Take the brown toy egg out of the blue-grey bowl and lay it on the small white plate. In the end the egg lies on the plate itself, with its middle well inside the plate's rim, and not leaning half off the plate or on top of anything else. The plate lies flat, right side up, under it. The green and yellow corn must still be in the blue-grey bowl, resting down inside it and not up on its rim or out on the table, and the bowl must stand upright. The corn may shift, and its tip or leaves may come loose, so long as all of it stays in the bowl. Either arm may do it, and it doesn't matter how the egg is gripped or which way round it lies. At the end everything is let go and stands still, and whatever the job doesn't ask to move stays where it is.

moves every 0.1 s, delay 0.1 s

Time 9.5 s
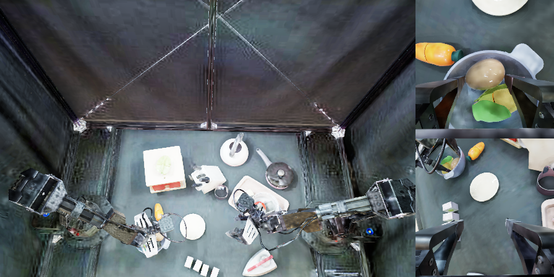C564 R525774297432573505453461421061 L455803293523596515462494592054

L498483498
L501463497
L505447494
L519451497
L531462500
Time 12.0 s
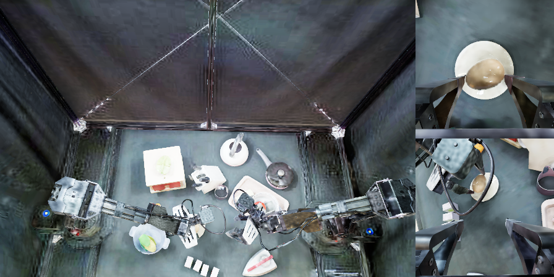C564 R525774297432573505453461421061 L488801301522596515463494593054

L502501499
L502500499
L502498499
L502498499
L502497499
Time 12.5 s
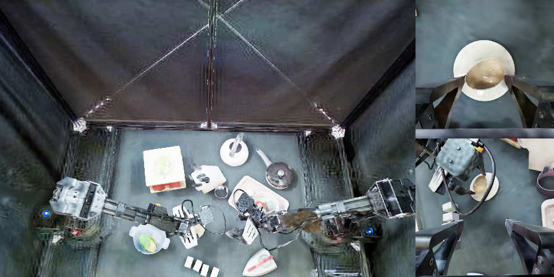C564 R525774297432573505453461421061 L489803301522596515463494593054

L502497499
L502497499
L502497499
L502497499
L502497499
L502497499
L502497499
L502497499
L502497499
L502497499
L502497499
L502497499
L502497499
L502497499
L502497499
L502497499
L502498499
L502498499
L501498499
hold
L501498499
L501498500500500500514
L501498499500500500506
hold
L502498499
L502498500
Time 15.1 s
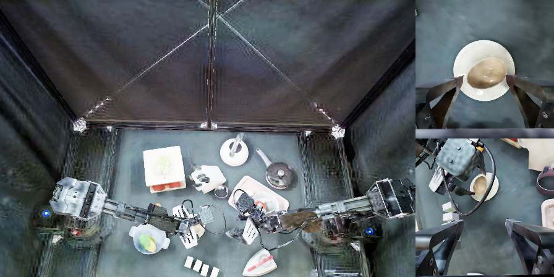C564 R525774297432573505453461421061 L488803301522596515463494593059

L502498500
L500495498
L498492498
L497482497
L495476496
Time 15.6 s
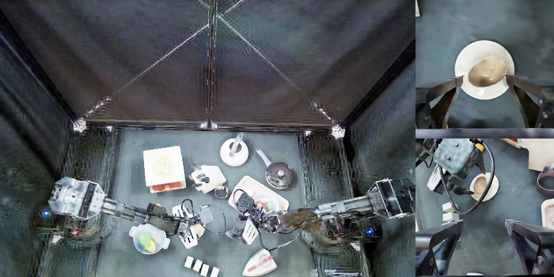C564 R525774297432573505453461421061 L488800301521596516462494592059

L491466491
L489459486
L487463481
L485471479
L490483485
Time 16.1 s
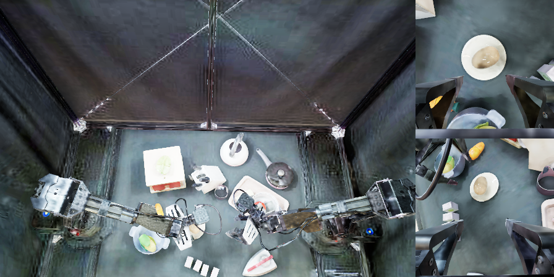C564 R525774297432573505453461421061 L483785296522596515462494592059

L496492492
L500499498
L501500498
hold
hold
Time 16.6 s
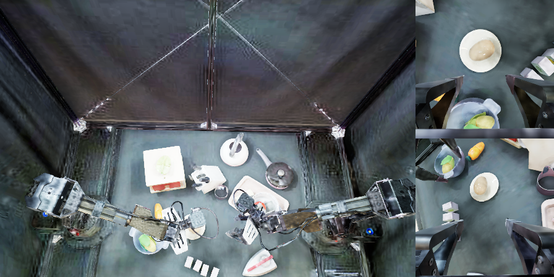C564 R525774297432573505453461421061 L481783294522596515463494593059

hold
hold
hold
hold
hold
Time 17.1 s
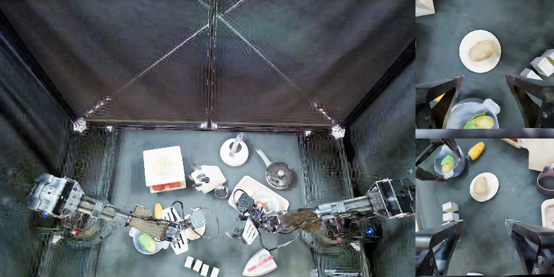C564 R525774297432573505453461421061 L482783294522596515463494593059

hold
hold
hold
hold
hold
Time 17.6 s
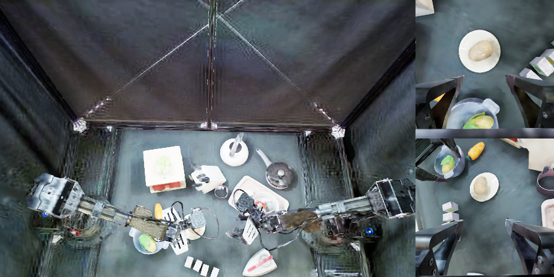C564 R525774297432573505453461421061 L482783294522596515463494593059

done
